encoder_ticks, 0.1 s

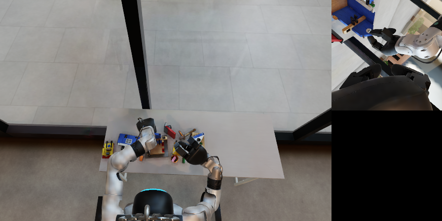R joints -21 -31 -15 -5 -67 -55 -40, 288 -94 292, 63 73 -28, -31 57 76, 19, tips -20 75 128, -20 99 122, -51 43 53. L joints -95 20 -84 32 -44 68 1, 375 16 172, -17 -32 -93, 98 2 -18, 10, tips 19 74 123, 13 85 122, 47 33 51. Camera 31 -30 1110, 45 -1 -89, 0 -100 2
1814,1698,1875,1994,1286,1420,1595,19,-20,75,128,-20,99,122,-51,43,53,972,2274,1096,2408,1549,2817,2063,10,19,74,123,13,85,122,47,33,51

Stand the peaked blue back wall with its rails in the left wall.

1814,1698,1875,1994,1286,1420,1595,25,-20,76,127,-20,98,122,-51,43,53,975,2288,1097,2390,1547,2816,2066,0,19,74,123,13,86,122,47,33,51
